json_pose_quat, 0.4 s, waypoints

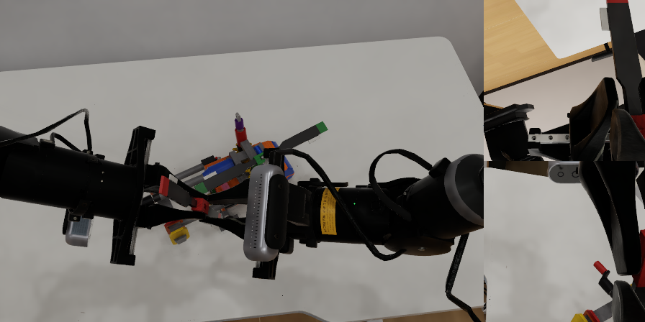R 233 32 250, 30 87 -38, 94 -21 28, 17. L 232 57 271, -1 -82 -57, 94 -21 27, 14. Camera 19 24 718, 51 -6 -86, -11 -99 0
{"right": {"position": [0.233, 0.032, 0.250], "rotation": [0.250, -0.598, -0.578, -0.496], "gripper": 0.017}, "left": {"position": [0.232, 0.057, 0.271], "rotation": [0.375, 0.728, 0.507, -0.269], "gripper": 0.014}}

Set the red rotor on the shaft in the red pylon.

{"right": {"position": [0.230, 0.022, 0.255]}, "left": {"rotation": [0.375, 0.729, 0.506, -0.268], "gripper": 0.004}}
